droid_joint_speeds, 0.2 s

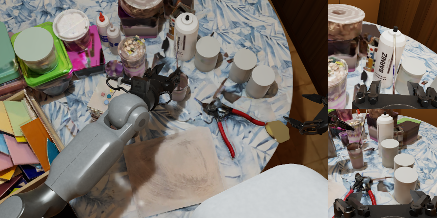R joints 84 -74 -86 116 4 -29 -80, 300 -443 198, 76 33 -57, 39 -92 -1, 89. L joints 5 -71 48 -86 -77 28 -22, 568 -186 180, 53 -65 -55, -68 -71 18, 51. Camera 84 63 1270, 32 -15 -94, -42 -91 0

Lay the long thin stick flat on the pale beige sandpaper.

[0.00, 0.00, 0.00, 0.00, 0.00, 0.00, 0.00, 0.00, -0.01, -0.08, 0.05, 0.14, 0.03, -0.06, 0.05, 0.42]
